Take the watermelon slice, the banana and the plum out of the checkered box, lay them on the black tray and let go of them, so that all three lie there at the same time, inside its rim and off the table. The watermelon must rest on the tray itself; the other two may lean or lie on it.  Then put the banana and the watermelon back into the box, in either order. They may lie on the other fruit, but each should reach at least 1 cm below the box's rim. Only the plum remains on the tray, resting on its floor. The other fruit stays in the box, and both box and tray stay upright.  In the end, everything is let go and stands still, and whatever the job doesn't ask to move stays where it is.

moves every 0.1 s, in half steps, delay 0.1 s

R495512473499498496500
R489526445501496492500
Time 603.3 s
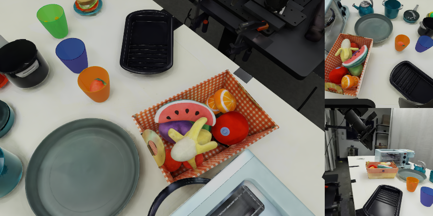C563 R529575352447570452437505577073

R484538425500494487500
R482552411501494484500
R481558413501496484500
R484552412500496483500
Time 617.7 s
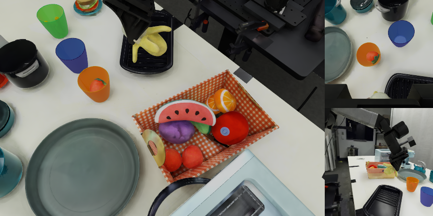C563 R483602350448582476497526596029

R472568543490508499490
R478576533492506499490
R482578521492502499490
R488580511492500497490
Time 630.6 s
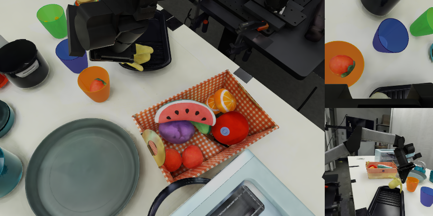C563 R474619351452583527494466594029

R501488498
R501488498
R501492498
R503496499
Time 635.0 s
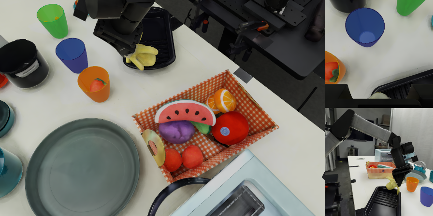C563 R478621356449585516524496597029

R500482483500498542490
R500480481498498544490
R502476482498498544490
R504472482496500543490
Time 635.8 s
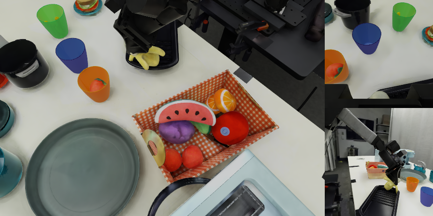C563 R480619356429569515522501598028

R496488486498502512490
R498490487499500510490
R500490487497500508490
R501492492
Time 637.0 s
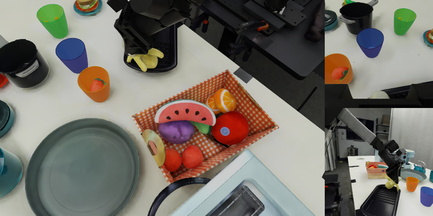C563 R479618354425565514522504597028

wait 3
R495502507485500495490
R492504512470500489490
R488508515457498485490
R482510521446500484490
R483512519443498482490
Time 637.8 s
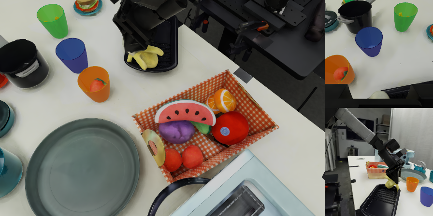C563 R479618356428569507523515596028

R486514510440496483490
R487514500440494483490
R487512494438492485490
R486512493435492486490
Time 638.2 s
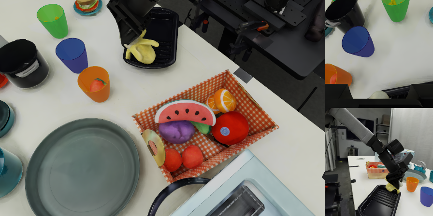C563 R477620362435575489529538588028

R486514493435492486490
R488518492435492486490
R491524490436492484490
R495528483450490487490
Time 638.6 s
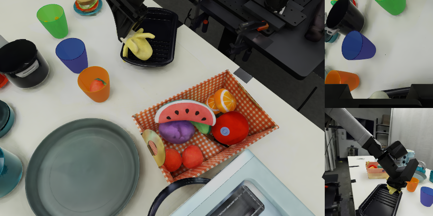C563 R475619364437572472532557576028

R500540483453490484490
R505546485455490482490
R506546487455492482490
R506548496456494480490
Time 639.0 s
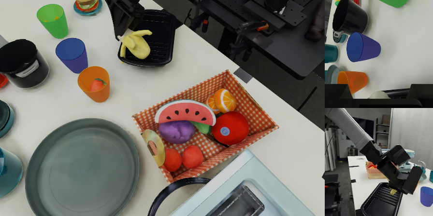C563 R473619364440566455533571562028

R505546498454494480490
R505546498454494480490
R508542496465494484490
R508536494477494488490
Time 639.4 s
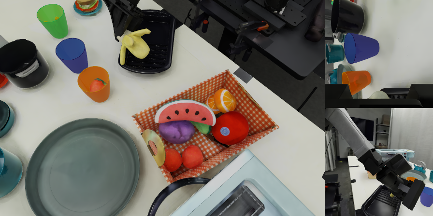C563 R473621365444560444537580548028

R511534493486494491490
R510540495491494490490
R511544500493496489490
R512548502496496488490
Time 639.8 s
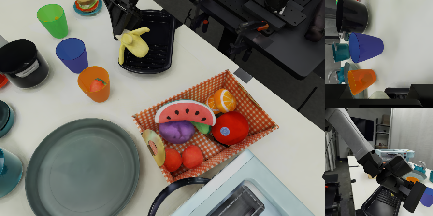C563 R472619364444557440536582545028

R511546504496496488490
R509532505499498491490
R504514506
hold
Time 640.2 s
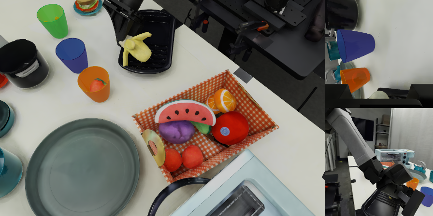C563 R474625364448558438539581543028

hold
hold
R501506503491500507490
R503510503480500516490
R503514503472500524490
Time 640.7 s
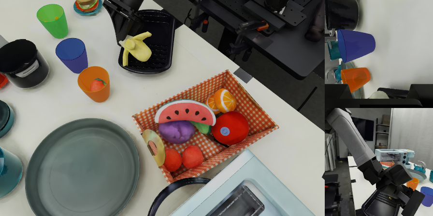C563 R474625364447556437538583542028

R501516503468500525490
R497514501470500526490
R497510501472502524490
R497508501475504523490
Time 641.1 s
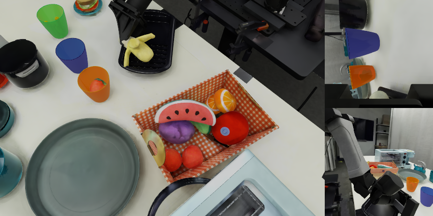C563 R475626364442538428527592528028

R499508504476504521490
R500506506476504519490
R502506507477504517490
R504512506483504507490
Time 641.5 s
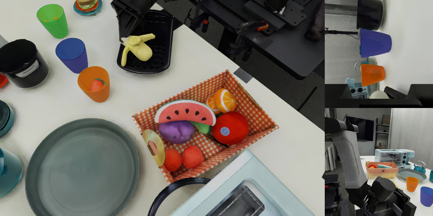C563 R474624365437519424511598515028

R505516504489504496490
R506522502493504489490
R506524502494504485490
R506526502496504486490
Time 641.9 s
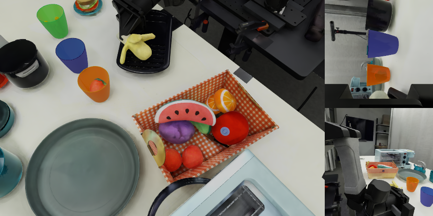C563 R474622365436511424505599511028

R506526502496504486490
R506526502496504486490
R506526502498504487490
R506526500499502485490
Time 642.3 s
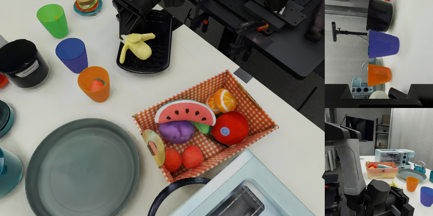C563 R474622365436510424504599509028

R506526500499502485490
R506528500499502485490
R504502499505496485490
R503476499514488484490
R503462499522480484490
R503446497527472488490
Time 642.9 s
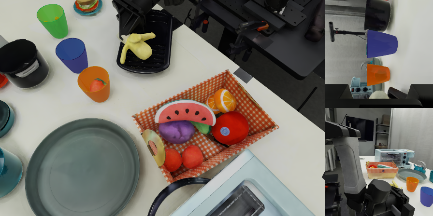C563 R475623365439518423512598513028

R501434496532464500490
R501422496536458512490
R502416494537452521490
R506414494538450526490
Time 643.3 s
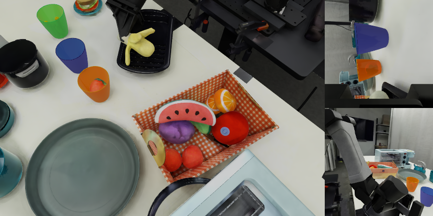C563 R475622366453535419518594530027

R511420493539450528490
R518426491538450530490
R518430491538450532490
R517436487537448534490
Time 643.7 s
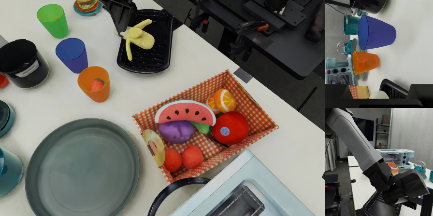C563 R475619367466546418508589546027

R513446486538450537490
R510462489538452537490
R511480493539454535490
R510490495538454537490
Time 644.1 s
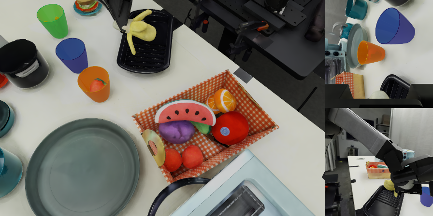C563 R477613366480556420484579559027

R508492496537456540490
R501486496535456544490
R493482495533456552490
R487480495530456555490
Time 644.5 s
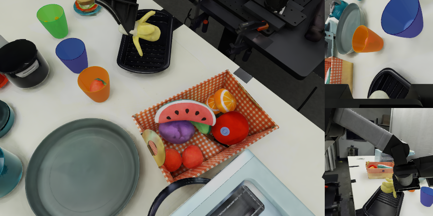C563 R481617366488566426465567566027

R482480496526458560490
R480478495523458563490
R479468495517468555490
R468448495511478548490
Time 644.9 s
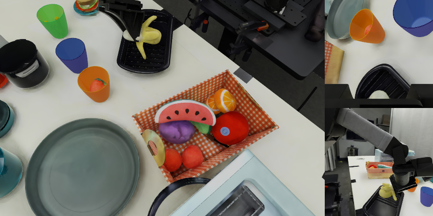C563 R484623367493572431449557565027

R452426492504484548490
R451420489501488545490
R451420489500490542490
R451418487498492542490
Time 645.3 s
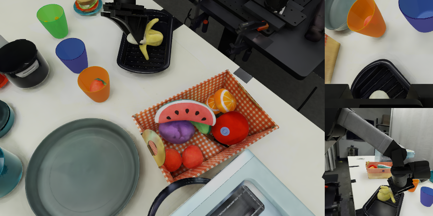C563 R485625367494574433444553564027

R456420487498494537490
R464432488498494531490
R475454491499496521490
R488482498499500508490
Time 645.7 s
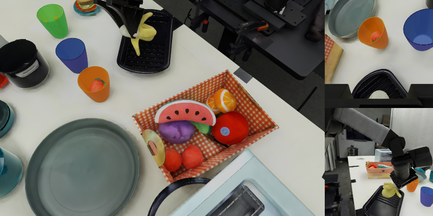C563 R480616366485572432434544561027

R501506503
R507514505500502494490
R507514505501502492490
R508514503500502494490
R508514503500502494490
R508514503500502494490
R508514503500500494490
R508514503500500494490
R508514501500500494490
R508512501500500494490
R508512501500500494490
R508512501500500494490
R508512501
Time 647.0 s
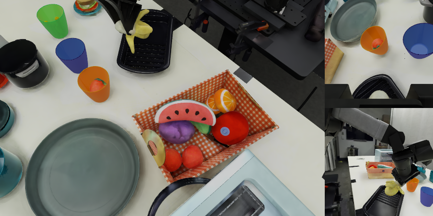C563 R478614366482571432432541561027

R506512500
R504510499
R503506499
hold
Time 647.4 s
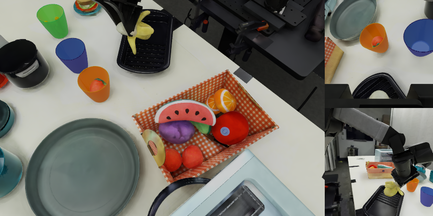C563 R479615366484572432433542561027

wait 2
R503504499499498497490
R503510499
R503514499498496495490
R503516499496494494490
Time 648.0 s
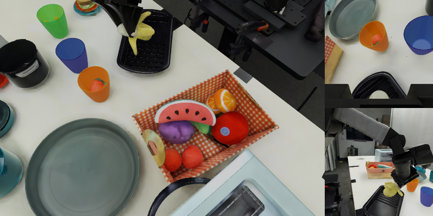C563 R480617366485572432433543561027

R501512498496494494490
R496504499494492498490
R490494499493492502490
R486490497492492504490
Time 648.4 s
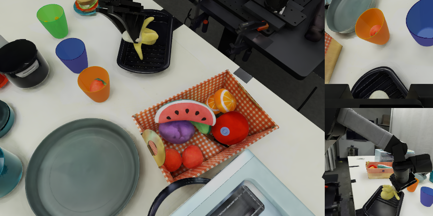C563 R482622366492573432436548560027

R485492499493492502490
R487494500493492502490
R489498502493492502490
R492498504494492500490
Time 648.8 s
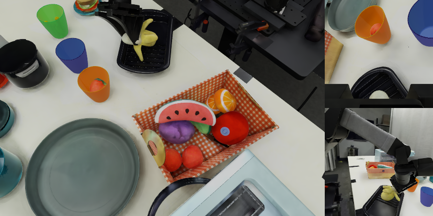C563 R482624366496572431436551557027

R490498503494492500490
R489498500493492502490
R489498500493494502490
R489496500494494504490
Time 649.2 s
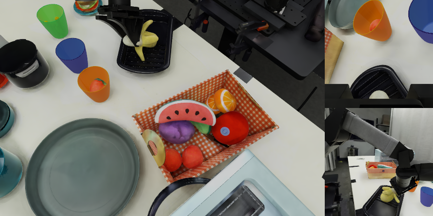C563 R483626366500571430436554555027

R489494500494496504490
R489494500496496505490
R487492500496496505490
R487492500496496505490
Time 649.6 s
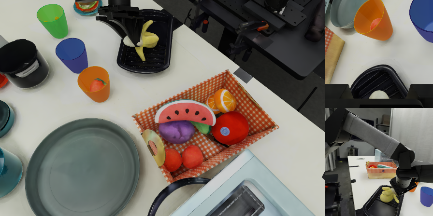C563 R483626366501571429436555554027

R487492500497498508490
R489494500497498508490
R489494500498500506490
R491494501
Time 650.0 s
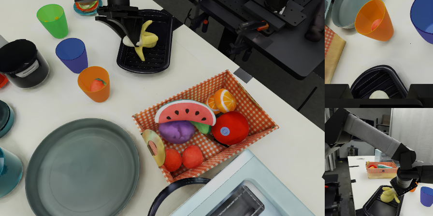C563 R483626366502570429435555553027

R491494501
R491496501
R492496499
R492496499
R494496498
